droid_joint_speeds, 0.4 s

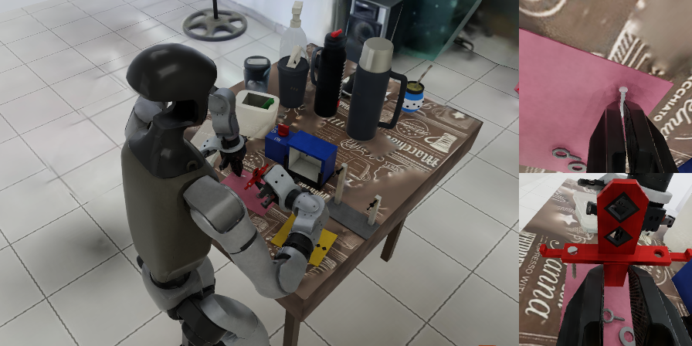R joints -24 -32 25 1 20 -15 68, 210 7 96, -10 98 -18, 94 15 30, 14. L joints -76 64 -75 -16 86 -68 -13, 231 131 15, 10 -14 -99, 79 61 -1, 2. Camera -240 -574 864, 43 56 -71, 79 -61 0

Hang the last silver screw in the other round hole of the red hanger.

[0.00, 0.00, 0.00, 0.00, 0.00, 0.00, 0.00, 1.00, -0.20, 0.09, 0.06, -0.06, -0.30, -0.18, -0.10, 1.00]
